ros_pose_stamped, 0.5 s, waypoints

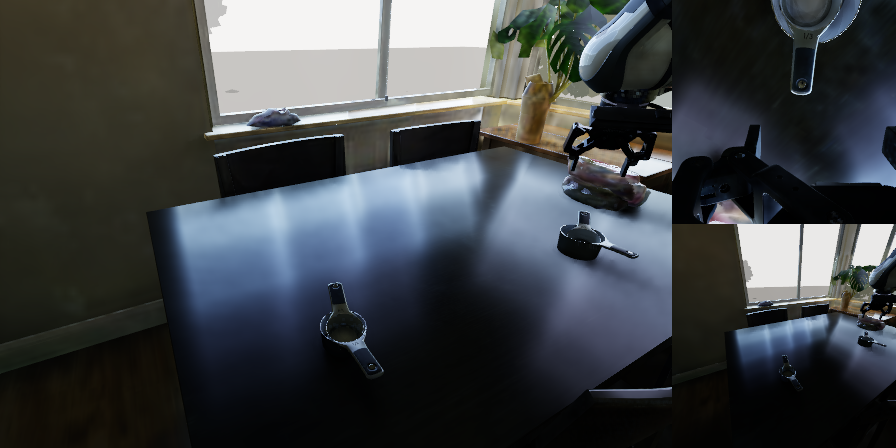R 614 -374 164, 13 -19 -97, 80 59 -1, 88. Camera 207 502 439, 78 -43 -46, -48 -88 0
pose: {position: {x: 0.6141, y: -0.3740, z: 0.1644}, orientation: {x: 0.447, y: 0.887, z: -0.055, w: 0.101}}
gripper: {position: 0.0880}

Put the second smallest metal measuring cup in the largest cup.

pose: {position: {x: 0.6152, y: -0.3758, z: 0.1615}, orientation: {x: 0.450, y: 0.885, z: -0.057, w: 0.101}}
gripper: {position: 0.0876}
